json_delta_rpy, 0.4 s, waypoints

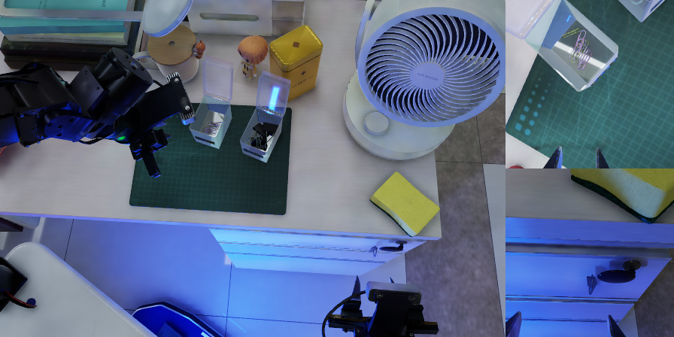R 367 -227 -13, 74 45 -50, 51 -86 -2, 53. L 358 202 111, 42 -7 -91, -53 -83 -18, 21. Camera 219 -117 735, 26 23 -94, 57 -82 -5

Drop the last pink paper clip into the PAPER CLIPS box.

{"right": {"position": {"x": 0.3, "y": -0.2, "z": -0.3}, "rotation": {"roll": -0.2, "pitch": -0.2, "yaw": 0.0}}, "left": {"position": {"x": -104.0, "y": 31.4, "z": 11.8}, "rotation": {"roll": -11.9, "pitch": -3.7, "yaw": 10.2}, "grip": 0.25}}
